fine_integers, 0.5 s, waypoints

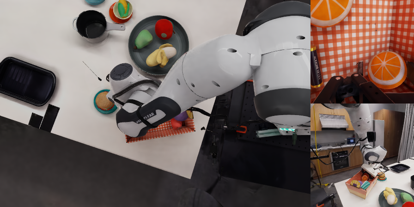R 542 165 37, -18 45 -88, -31 82 48, 66. Camera 479 133 1041, 1 -7 -100, -98 -18 0
54217,16517,3746,5381,-29054,-7433,6635

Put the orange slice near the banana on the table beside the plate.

54256,16468,3781,5357,-29062,-7458,2576
